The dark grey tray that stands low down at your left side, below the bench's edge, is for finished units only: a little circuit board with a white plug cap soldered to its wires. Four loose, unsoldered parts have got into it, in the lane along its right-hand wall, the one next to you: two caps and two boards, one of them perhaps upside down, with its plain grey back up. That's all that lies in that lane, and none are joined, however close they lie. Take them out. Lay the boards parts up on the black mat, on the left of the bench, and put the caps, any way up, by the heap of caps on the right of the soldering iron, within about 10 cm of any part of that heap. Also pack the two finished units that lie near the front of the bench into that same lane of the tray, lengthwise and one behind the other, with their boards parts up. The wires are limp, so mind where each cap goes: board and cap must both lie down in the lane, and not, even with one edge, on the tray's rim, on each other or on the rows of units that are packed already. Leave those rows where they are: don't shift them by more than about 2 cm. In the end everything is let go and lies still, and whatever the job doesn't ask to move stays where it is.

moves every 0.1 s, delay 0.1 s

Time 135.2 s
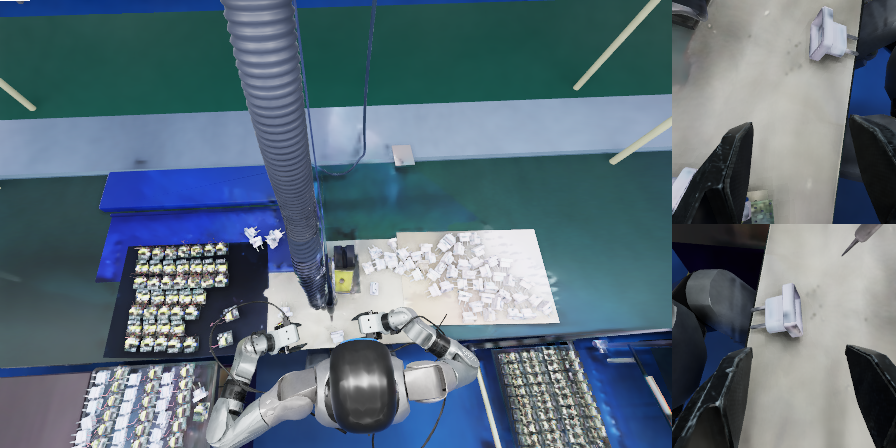C566 R511753273426567490486499599051e582719250 L471746270573564526535498406051e436704215

R491506494 L471497510501494500500
R491506494500500499500 L474498509501494500500
R491505495 L475499508501494499500
R492504495 L478498508501495499500
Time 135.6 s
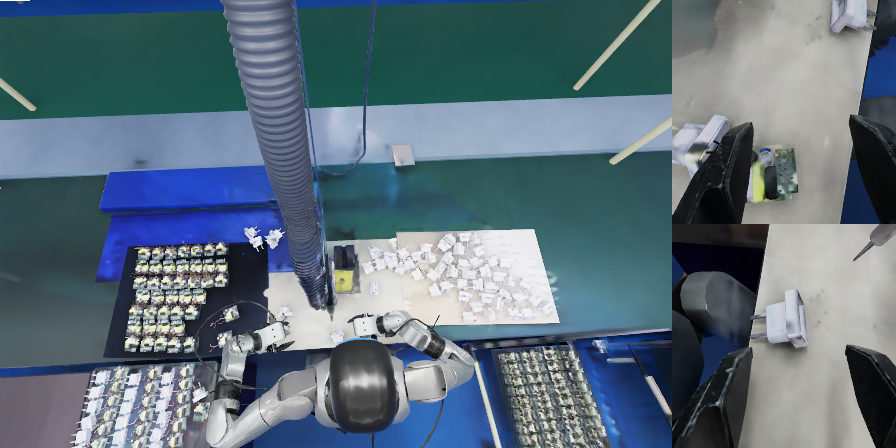C566 R509755271427568491487499599051e580721250 L462747271571564529540498408051e436704215

R493503496 L482498508501496500500
R494502496 L484497507501496500500
R495502496500500500500 L486497506501497500500
R496502497 L486496506501497500500
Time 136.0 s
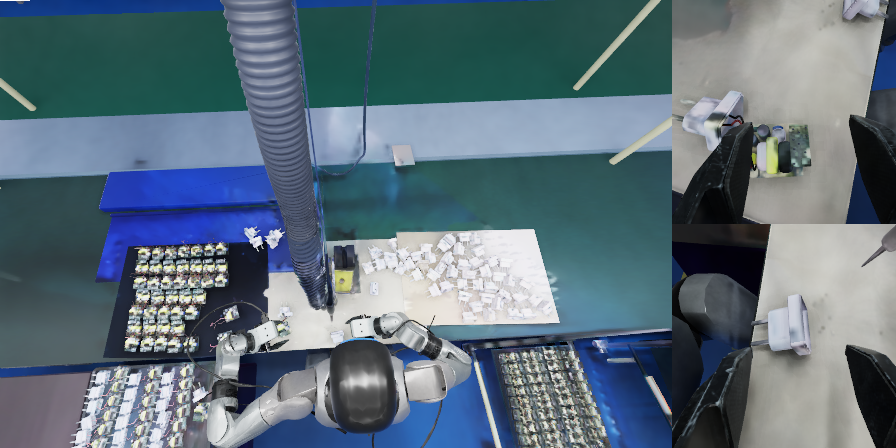C566 R507756271427568491488499599051e579722250 L458747272571564530542497409051e436705216

R495502497 L487497507502497500500
R495502496 L487497507502497500500
R496501496 L489496506502497500500
R497501497 L492497504
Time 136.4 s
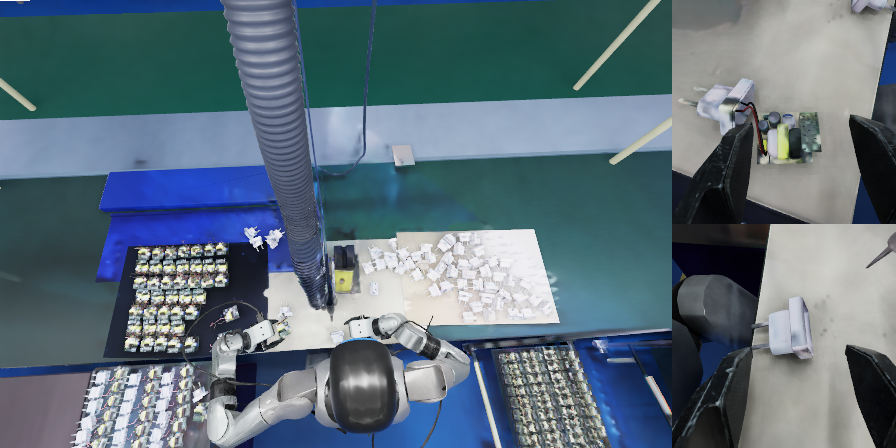C566 R507756270427568491488499599051e579723250 L455747273570564532543498410051e436705216

R498500498 L495496504
R498500498 L495496504
R498500498 L495496504
R498500498 L495496504
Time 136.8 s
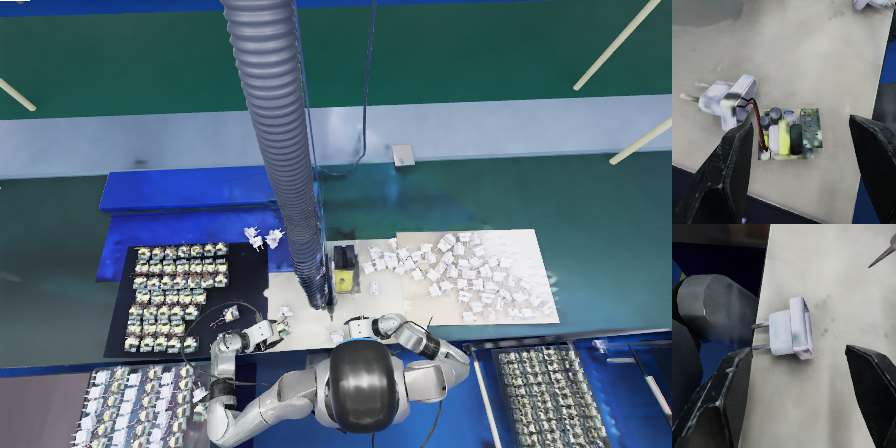C566 R506756270427568491488499599051e579723250 L455747273570563532543498410051e436705216

R498500498 L496497503
L498498502
hold
hold
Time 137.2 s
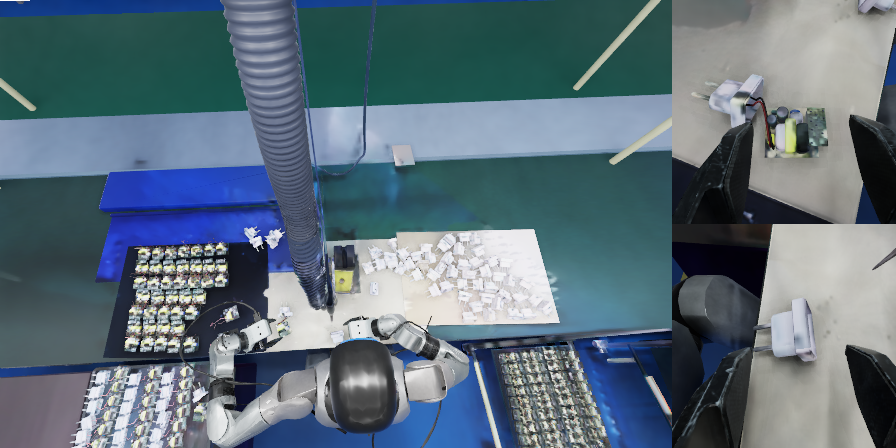C566 R506757270427568491487500599051e578723251 L454746273570563534544499410051e436705216

hold
R497503498501497497500
R495508497501493493500
R490516496501494494500 L504514502
R486522494499497496500 L508529504
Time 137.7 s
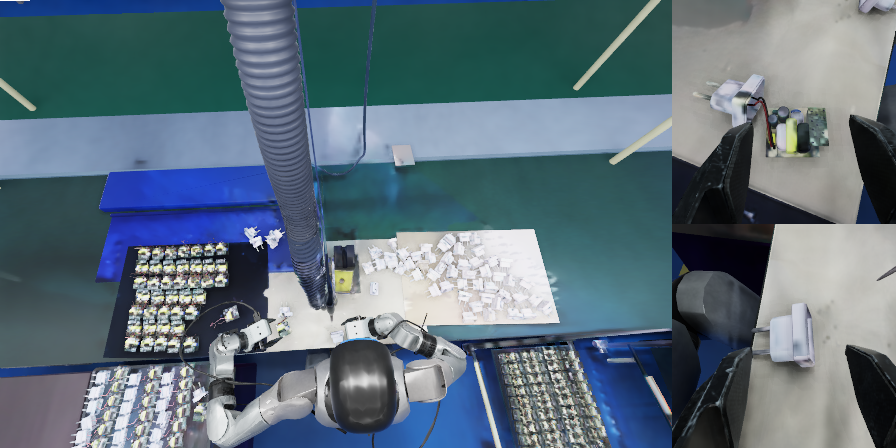C566 R504758269430571489481497598051e576724253 L454747274570562534545498411051e436707217

R489521495 L509531502
R491516497 L508531498
R491513498 L508528498
R495510500500500499460 L506520498498501501460
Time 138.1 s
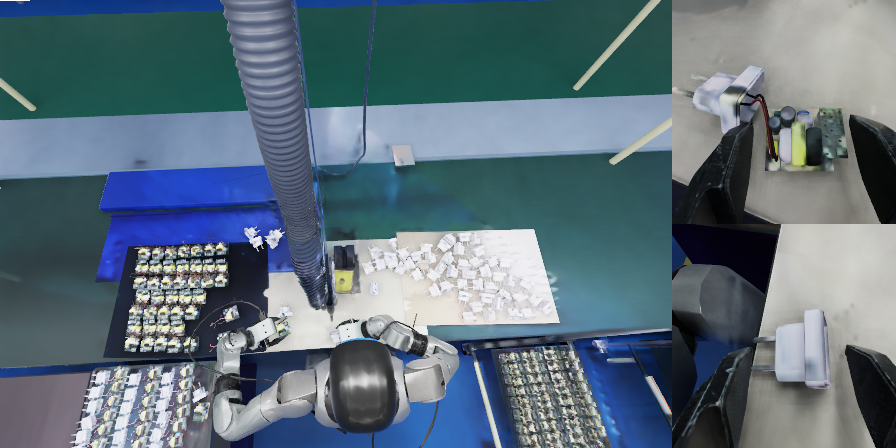C566 R500764268432573488481499598051e573726254 L457755276571561535544500410051e437711219

R497505500500500500460 L503515496497500502460
R500502500500500500462 L499514496496497503461
R501502499500500500468 L496511499496496503480
R501502499500500500468 L497511494495498503500
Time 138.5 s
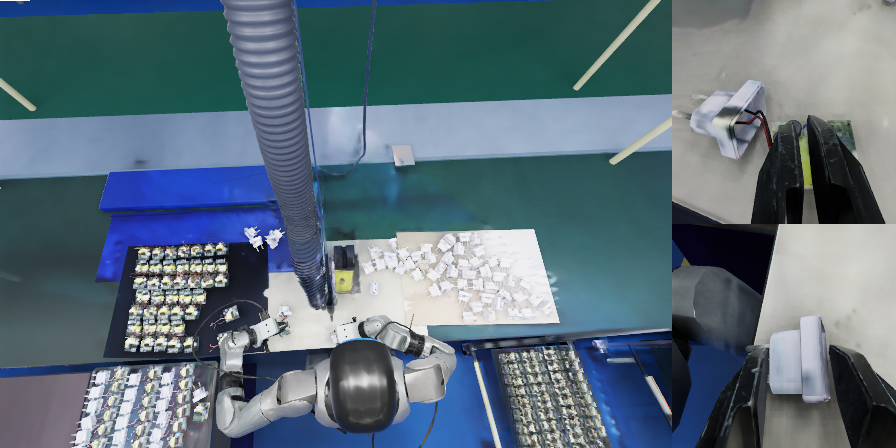C566 R499765268432572488481498598032e571727254 L458755277572560536543503410000e438713220

R501502499499500500468 L498510492495499502500
L498510492495499502500
L498510492495500502500
R516485503 L490492489495500502500
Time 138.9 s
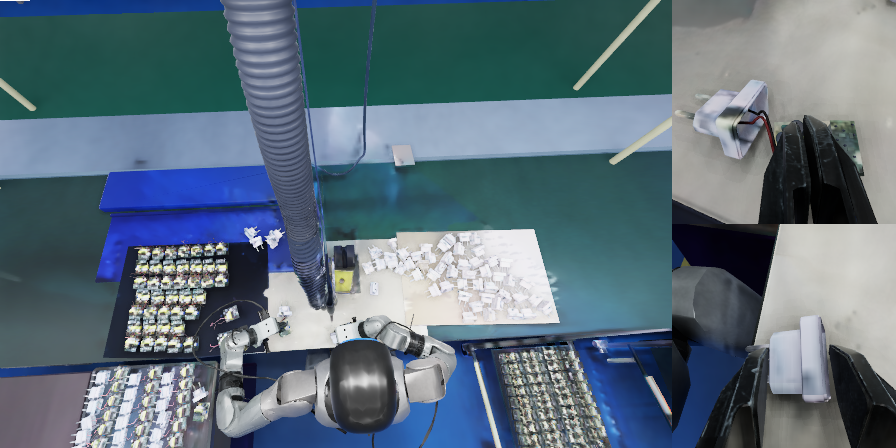C566 R499765268431572488481498598032e573726254 L458755277571560537544503410000e437712219

R531468505 L483474486495500502500
R525470505 L486476490496499501500
R506479502501499503490 L497481504
R498492500 L501494504
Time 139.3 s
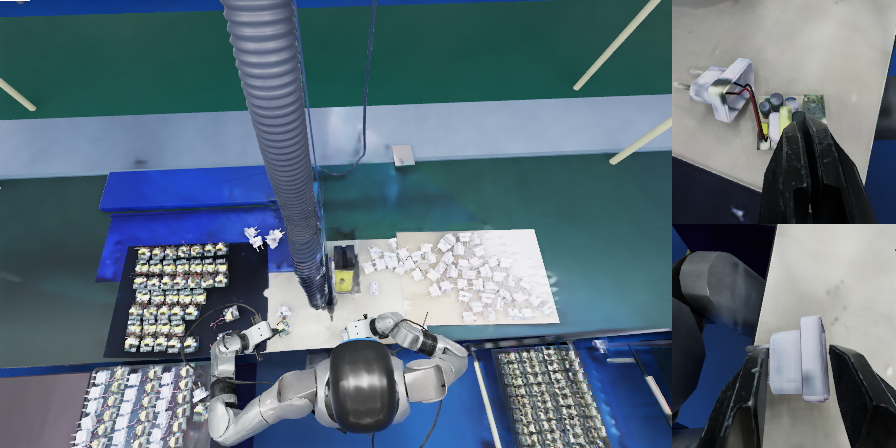C566 R507758269433573488481499598032e578723254 L453750273570564534545498411000e436707217

R498495500 L501498501
R498496501
R499496501
R499497501
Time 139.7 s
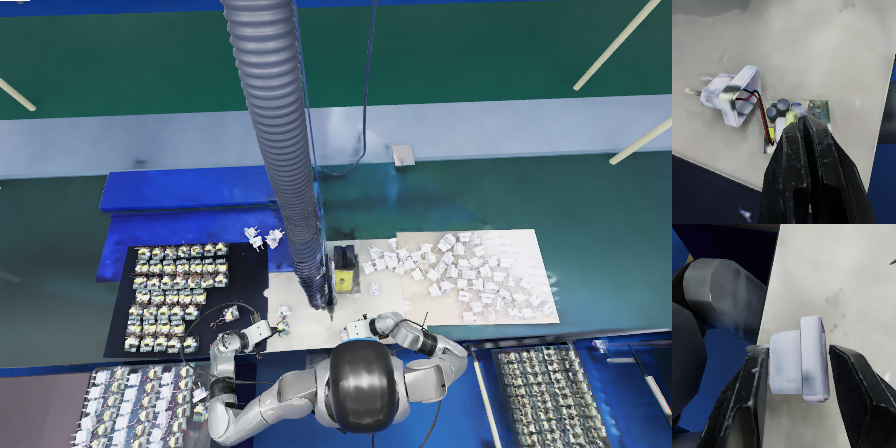C566 R507757269432572488481499598032e578723254 L454749273570563534545498411000e436707217

R499498501
hold
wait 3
R510490504 L500500500500500500540
R520480508 L500500500500500500540
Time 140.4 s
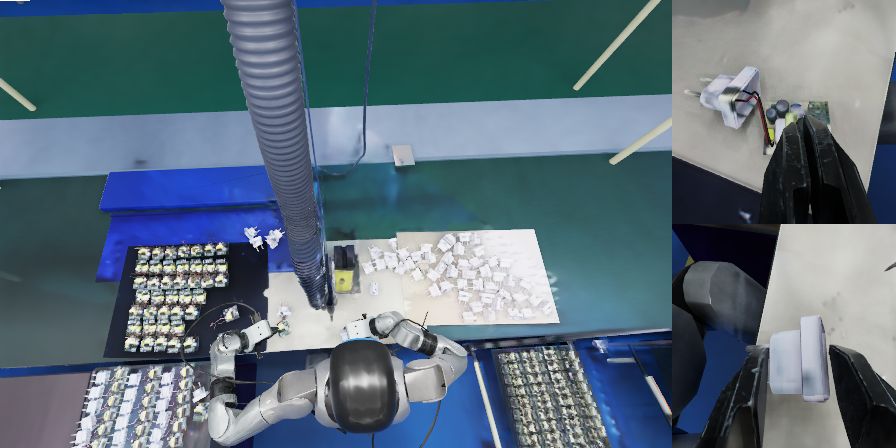C566 R508755270432572488481499598032e579721254 L454749273570563534545498411020e436707217

R528472511 L500500500500500500540
R517479507 L500500500500500500532
R519486512500503501490 L500500500500500500519
R524491518500506501490 L500500500500500500508
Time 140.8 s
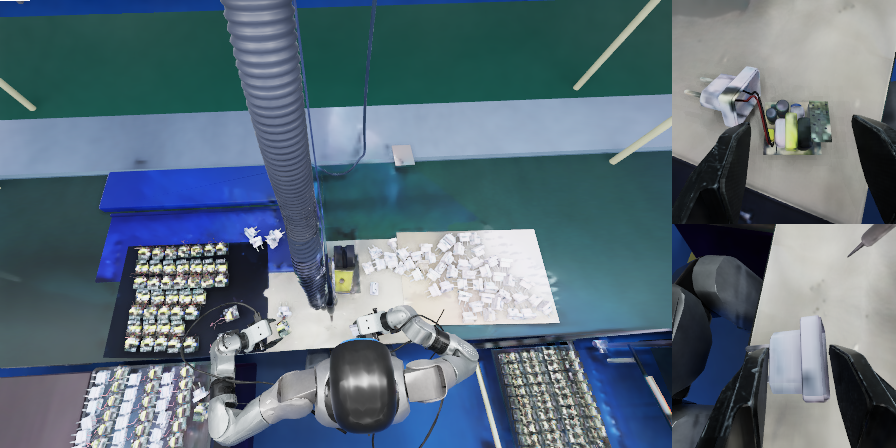C566 R516749274432572488482499598032e584716253 L454749273570563534545498411061e436707217

R533492525500508499490
R533496530500509499490
R532501533500510500490
R533505533500511500490
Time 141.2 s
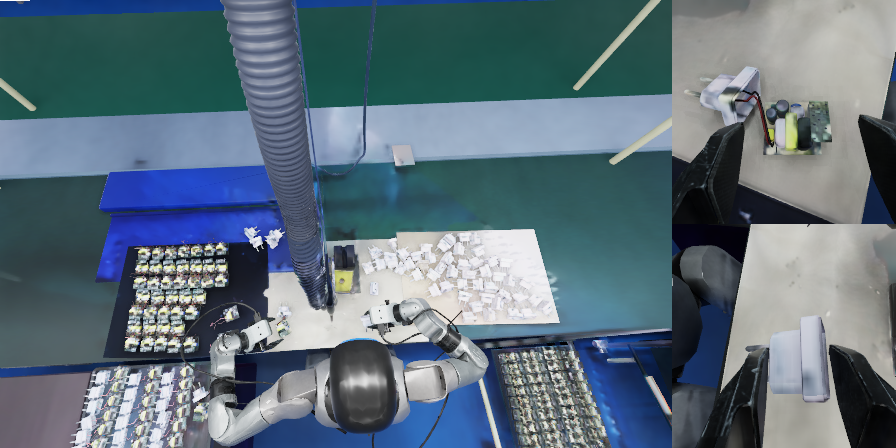C566 R524747282431572493489499599032e587713251 L454749273570563534545498411062e436707217

R524504523500508499490
R524504523500508499490 L497506498501501498500
R527506526500509499490 L494512496502501496500
R533507533500511499490 L492517494502500495500e503512507
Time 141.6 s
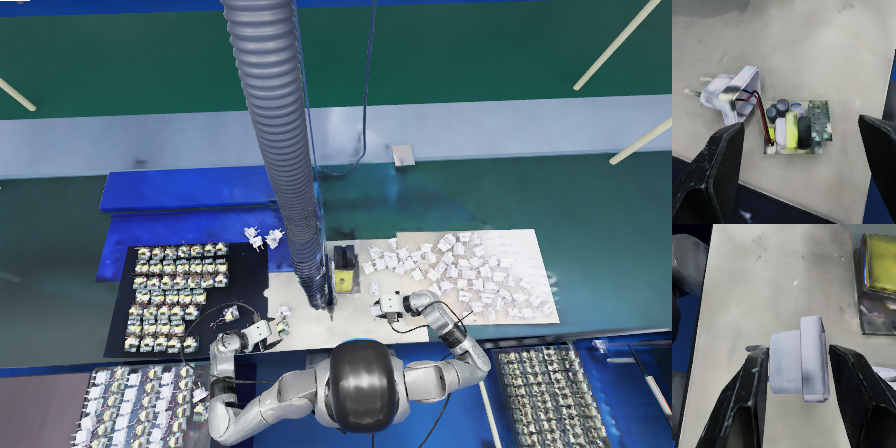C566 R533750291431572500500500600032e587712251 L452751273572560535545499411062e436708218

R524504524501508499490 L495514493e500504505
R524506524501508499490 L501510496
R526508527500508499490 L507507501
R530511531500510498490 L508508503
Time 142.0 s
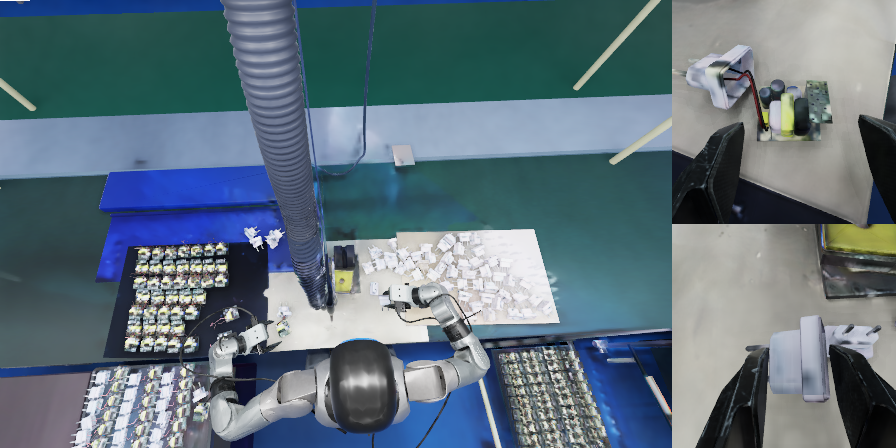C566 R539752298431572504506500600032e587713252 L452754272573559535544498410062e437710219

R523508521500507498490 L506507501
R516514513500505498490 L506508500
R510517510500503499490 L507508500
R508520510 L507508501
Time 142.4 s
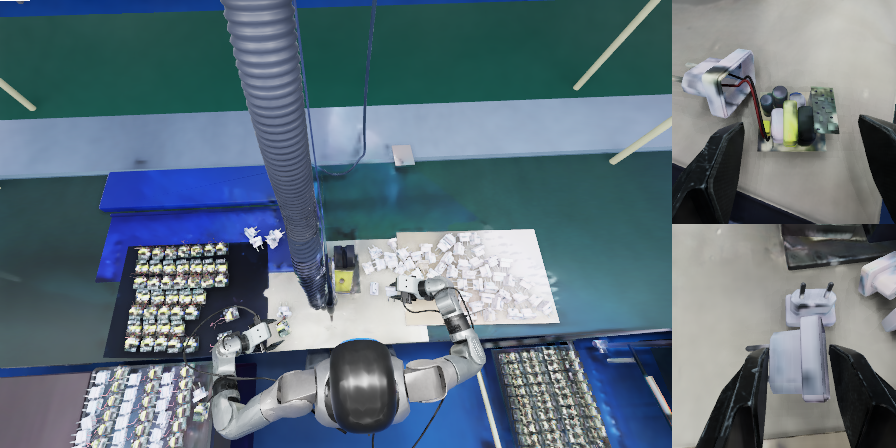C566 R544756304432572508512500599032e585714255 L454755273573558535545498410062e437711220

R509518508 L506507501
R508513506 L505505500
R507510504 L505505500
R505509503 L506505500
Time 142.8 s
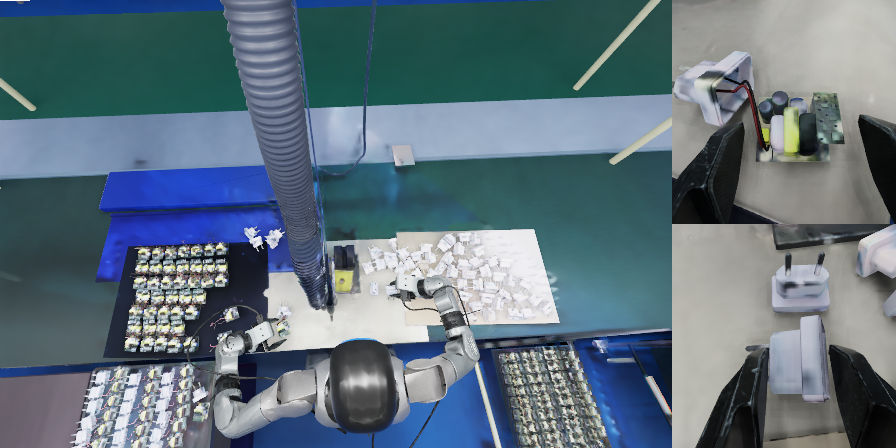C566 R545761306432573509512500599032e583716257 L455757274573559535544498410062e437712220

R505509503 L506507500
R504509504 L506506501
R505509504 L506506501
R505509504 L505506500
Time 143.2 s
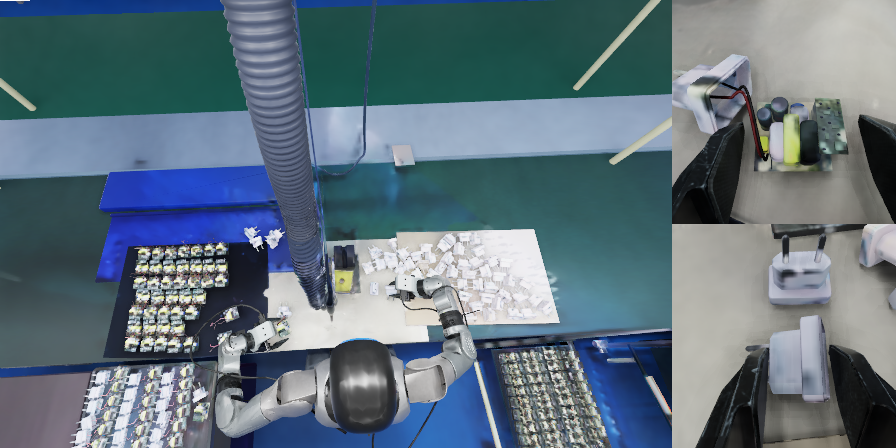C566 R545764306432573508512500599032e582717258 L457758274573559535545498410062e438713220

R505506503 L504505500
R504503502 L503503499
R504502502 L502503499
R503502502 L502503499
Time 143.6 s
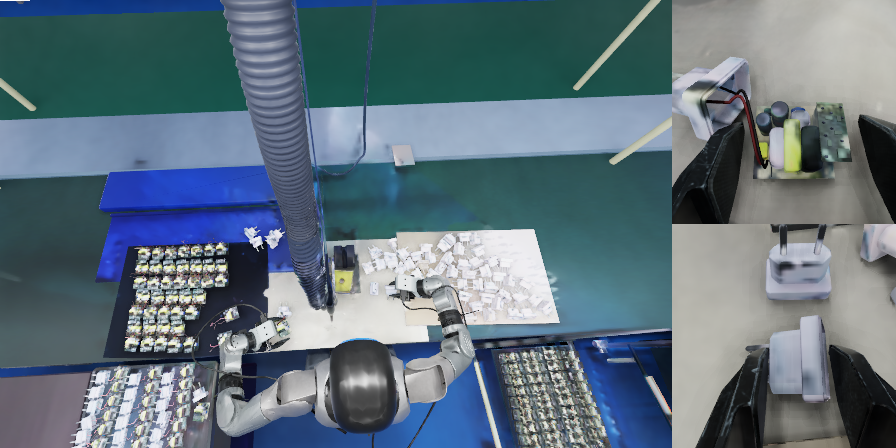C566 R545764307431572508512500599032e581717258 L457758275573559535544498410062e438714221

R504502502 L502503499
R504502502 L501502499
R503502502
R503502502
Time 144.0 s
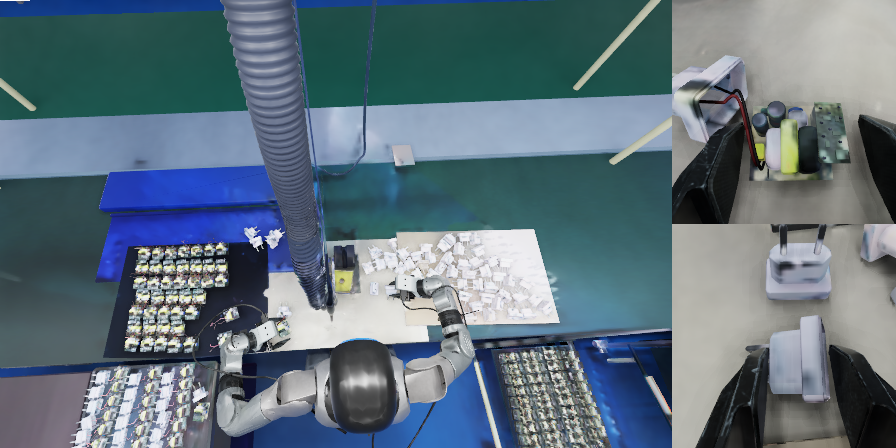C566 R545764307431572508511500599032e581717258 L458759274573559534544498410062e438714221

R503502502
R503501502
R503501502
R503502501
R503502501
R503501502501502499524 L500500500500500500460
R503502501500502499524 L500500500500500500460
R502501501500501499520 L500500500500500500460
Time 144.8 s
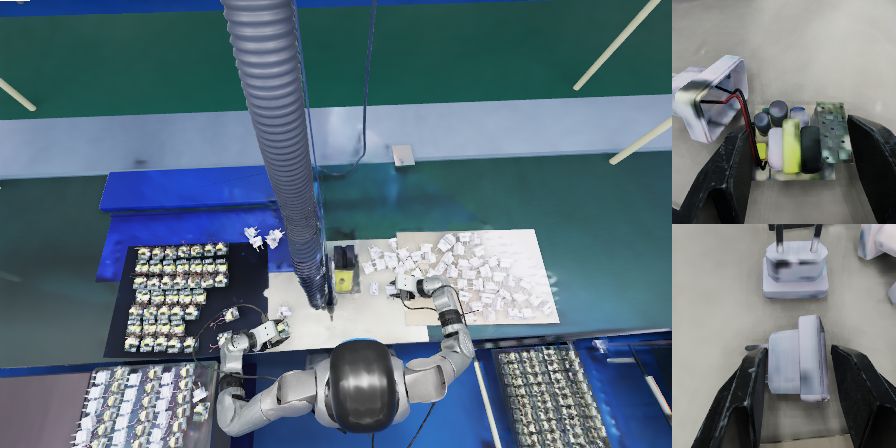C566 R546765308433574510514499599051e581717258 L458759274573559534544498410047e438714221

R499498498 L500500500500500500460
R499498498 L500500500500500500460
L500500500500500500460
hold
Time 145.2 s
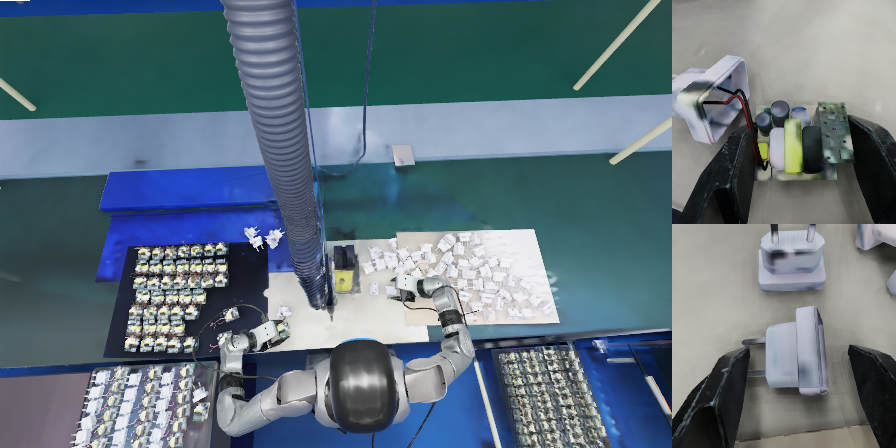C566 R546765307433574509513499599055e581717258 L458759274573559534544498410047e438713220

R500492500 L496491499
R501486500 L492482497
R501481500 L489473498
R501480501 L489470499
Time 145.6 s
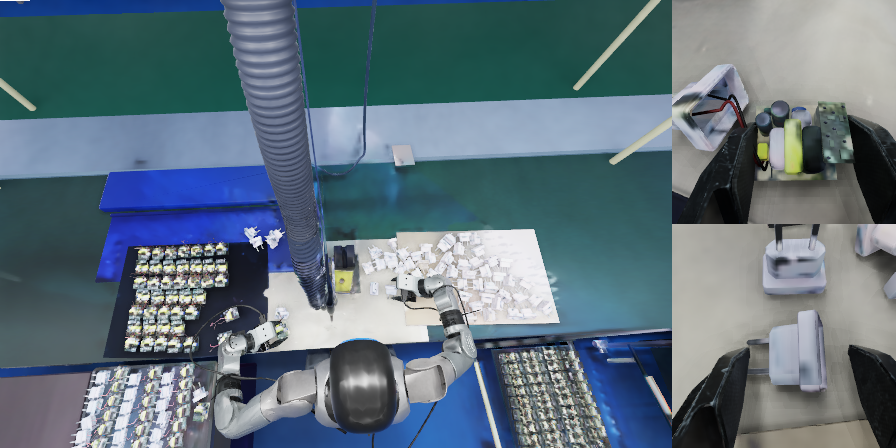C566 R547761307433574509513499599055e583715258 L455754272573560533544497410047e437710219

R502473501 L493478502
R504470500 L497487504
R504470500 L500494503
R502480500 L500496502
